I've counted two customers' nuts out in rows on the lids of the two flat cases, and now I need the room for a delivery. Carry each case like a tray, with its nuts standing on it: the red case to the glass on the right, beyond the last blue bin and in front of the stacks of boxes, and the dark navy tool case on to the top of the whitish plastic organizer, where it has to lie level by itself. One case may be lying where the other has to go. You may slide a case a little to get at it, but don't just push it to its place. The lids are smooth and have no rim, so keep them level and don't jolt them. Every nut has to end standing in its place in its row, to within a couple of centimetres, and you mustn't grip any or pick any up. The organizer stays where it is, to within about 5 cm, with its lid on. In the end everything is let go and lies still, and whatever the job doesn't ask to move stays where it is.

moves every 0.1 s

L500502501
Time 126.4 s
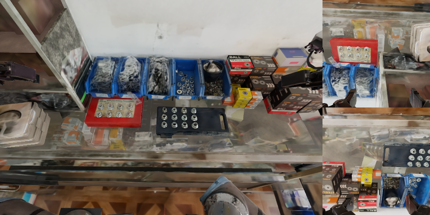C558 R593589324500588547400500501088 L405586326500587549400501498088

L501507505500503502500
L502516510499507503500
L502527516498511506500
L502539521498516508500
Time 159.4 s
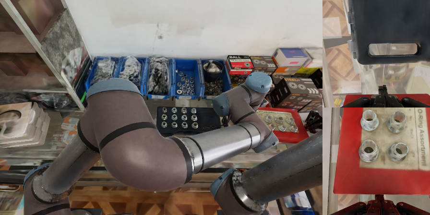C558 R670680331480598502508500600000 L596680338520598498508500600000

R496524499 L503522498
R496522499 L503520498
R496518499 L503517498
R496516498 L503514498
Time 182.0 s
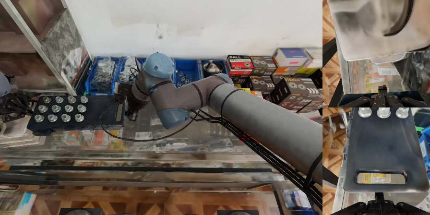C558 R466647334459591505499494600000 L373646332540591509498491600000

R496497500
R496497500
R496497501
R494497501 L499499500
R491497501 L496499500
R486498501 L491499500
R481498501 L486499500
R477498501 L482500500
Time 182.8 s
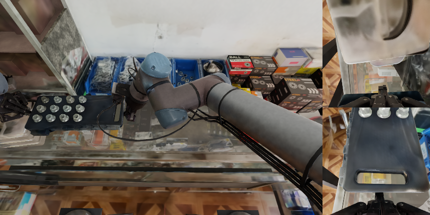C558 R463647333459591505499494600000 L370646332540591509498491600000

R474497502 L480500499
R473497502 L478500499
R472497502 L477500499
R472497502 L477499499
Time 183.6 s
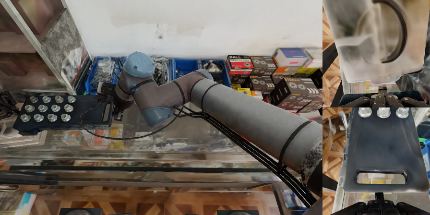C558 R452647334459591505499494600000 L359646333540591509498491600000

R471497502 L477500499
R471497502 L477500499
R471497502501499501500 L477500499
R471497501 L477500499
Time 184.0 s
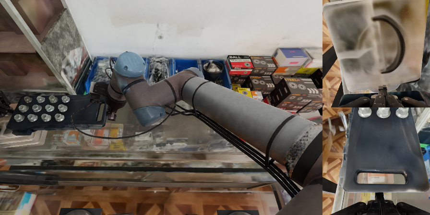C558 R446647334459591505499494600000 L353646333540591509498491600000

R472497501 L477500499
R472497501 L477500499
R472497502 L477500499
R471497502 L477500499
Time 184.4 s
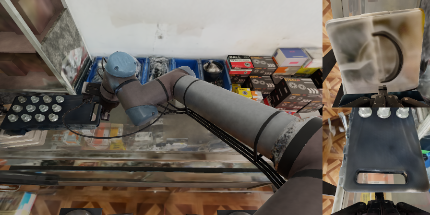C558 R440647334459591505498494600000 L347646333540591509498491600000

R471497502 L477500499
R471497502 L477500499
R471497501 L477500499
R472497501 L477500499500499500500
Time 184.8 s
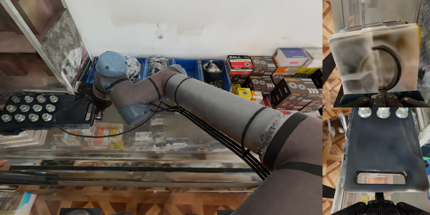C558 R434647335459591505498494600000 L341646333540591509498491600000

R472498501 L477499499
R472498501 L477500499
R471498501 L477500499
R471498501 L477500499
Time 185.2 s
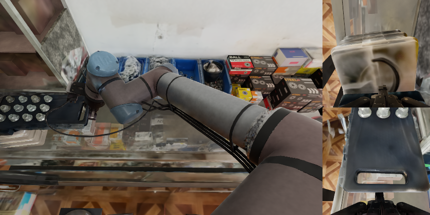C558 R428647335459591505498494600000 L335646333540591509497491600000

R471497501 L477500499
R472497501 L477500500
R472497501 L477500500
R472498500501499501500 L477500499
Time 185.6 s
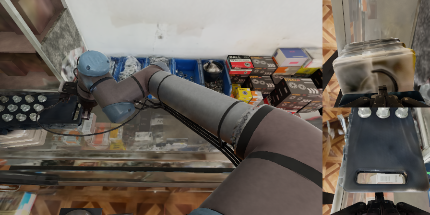C558 R422647335459591505498494600000 L329646333540591509497491600000

R472498500 L477500499
R472498500 L477500499
R472498501 L477500499
R472498501 L477500499
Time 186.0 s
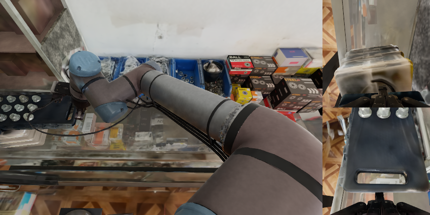C558 R416647335459591505498493600000 L323646333540591509497491600000

R471498501 L477500499
R471498501 L477500499
R471498501 L477500499
R472498501 L477500499
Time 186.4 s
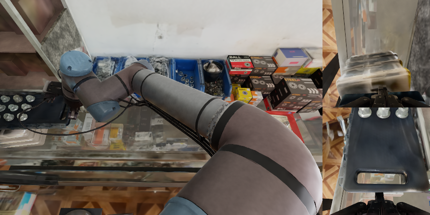C558 R410647335459591505498493600000 L317646333539591509497491600000

R472497500 L478500499
R472497500 L478500499
R472497500 L477500499
R471498500 L477500499
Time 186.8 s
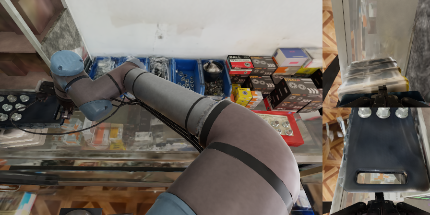C558 R404647335459591505498493600000 L311646333539591509497491600000

R471498500 L477500499
R472498500500499501500 L478500499
R473498500 L479500499
R478498500 L483500499
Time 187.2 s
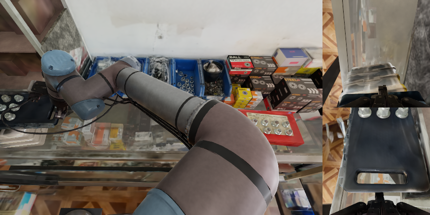C558 R398647336459591505497493600000 L306646333539591509497491600000

R479499500 L485501499
R481500500 L486502499
R481500500 L487502499
R485500500 L490502499
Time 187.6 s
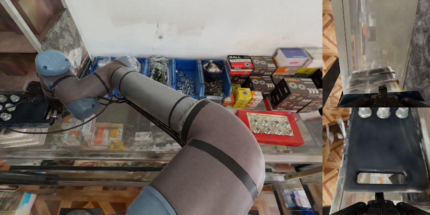C558 R394647336458591505497493600000 L302647333540591509497491600000

R486501500 L491503499
R487501500 L492504499
R487502500 L493504499
R487502500 L493504499
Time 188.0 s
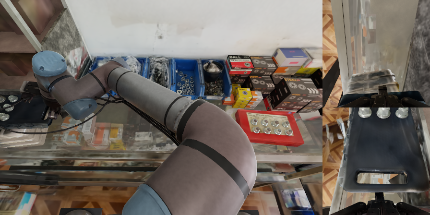C558 R392648336458591505497493600000 L299648333540591509497491600000

R488502500 L494504499499499499500
R489502500 L495504499
R491503499 L496505498
R492503499 L497505498
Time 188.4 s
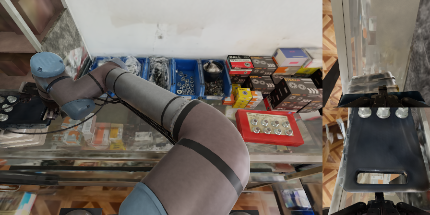C558 R390649336459591505497493600000 L297649333540591509497491600000

R492503499 L498505499
R493502500 L498505499
R493502500 L498504499
R493501500 L499504499
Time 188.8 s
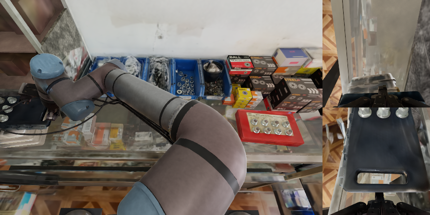C558 R390650336459591505497494600000 L297650333540591509496492600000

R494501500 L499504499
R494501500 L500504499
R494501500 L500504499
R495502500 L500504499
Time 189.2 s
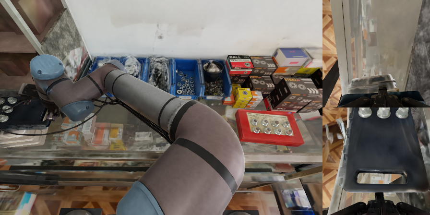C558 R389651336459591505497493600000 L296651333540591509496492600000

R495502500 L501504499
R496501500 L501504499
R496502500 L501504499
R496503500 L502505499
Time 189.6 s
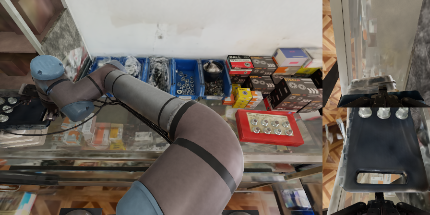C558 R389651336458591505497493600000 L296651333539591509496492600000

R496504499 L502505499
R497504499 L502505498
R497504499 L502504498
R497504499 L503504498
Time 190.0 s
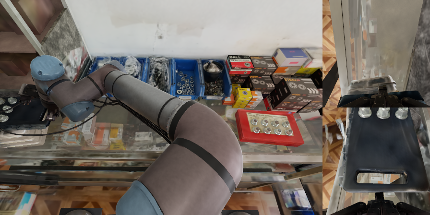C558 R388652336458591505497493600000 L296652333539591509496492600000

R500500500 L500500500500500500500
R500500500 L500500500
L499500500
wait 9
R503499500 L497498499
R506498500 L493497499
R507487500 L492487499
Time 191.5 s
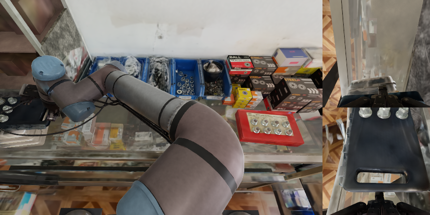C558 R389651336458590505497493600000 L295652333539591509496492600000

R507477499 L493477499
R509462496500500500540 L491462496500500500540
R510449493500500499540 L490449493500500500540
R512438491500500500540 L487439490500500500540
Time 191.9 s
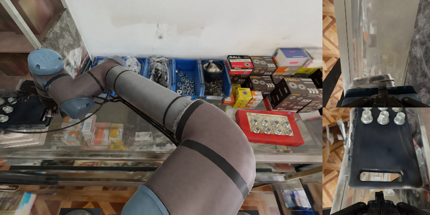C558 R391644335458591505497493600006 L293644332540591509496492600006

R514432489500500500540 L485432488500500500540
R515434489500500500540 L485433487500500500540
R514438489500500500540 L485437487500500500540
R512451491500500500540 L488452489500500500540
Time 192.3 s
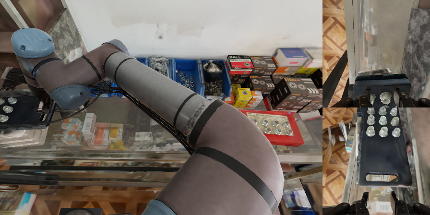C558 R394628333458591505497493600044 L289628329539591509496492600044

R509462493500500500540 L491464492500500500540
R506475495500500500539 L494476495500500500540
R503485497500500500525 L497486497500500500527
R502491499500500500511 L499493498500500500513
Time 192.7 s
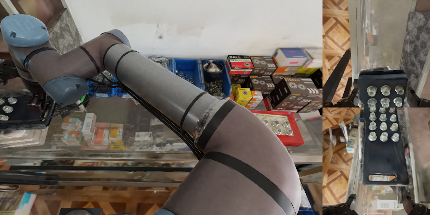C558 R396621331458591505497493600083 L287621328539591509496492600082

R501495500500500500507 L499497499500500500508
R500497500
R500498500
hold
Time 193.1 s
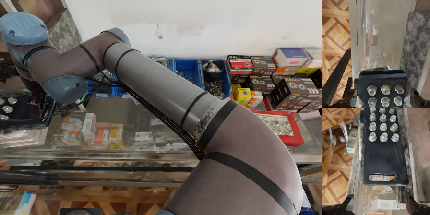C558 R396621331458591505497493600087 L287621328539591509496492600088

hold
hold
hold
hold
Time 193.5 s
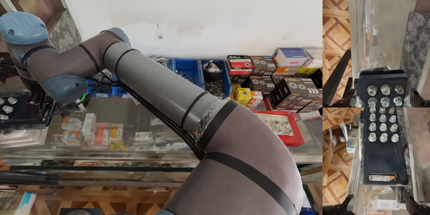C558 R396620331458591505497493600087 L287621328539591509496492600088

hold
hold
hold
hold
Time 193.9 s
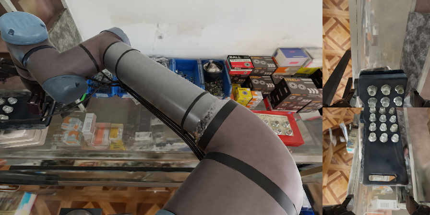C558 R396620331458591505497493600087 L287621328539591509496492600088

hold
hold
hold
hold
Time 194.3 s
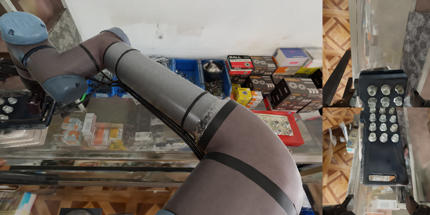C558 R396620331458591505497493600087 L287621328539591509496492600088

done
